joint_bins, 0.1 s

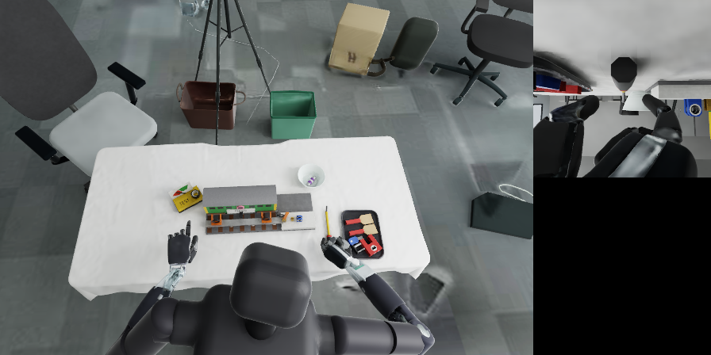R joints -10 -67 33 -104 121 -1 -11, 337 -259 34, 88 7 -47, -8 100 0, 48, tips 17 7 127, 21 83 148, 6 39 86, -11 34 83, -29 33 81. L joints 15 28 -16 -129 -79 33 -3, 296 264 161, 83 13 -55, 52 20 83, 56, tips -35 -3 127, -37 80 145, -11 34 85, 6 36 82, 22 39 80. Camera -10 -12 1197, 46 2 -89, 7 -100 2

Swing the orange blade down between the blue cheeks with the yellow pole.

127 130 129 132 130 129 127 117 128 128 128 128 128 128 128 128 128 128 128 128 128 128 128 128 128 128 128 128 128 128 157 128 128 128 128 128 128 128 128 128 128 128 128 128 128 128
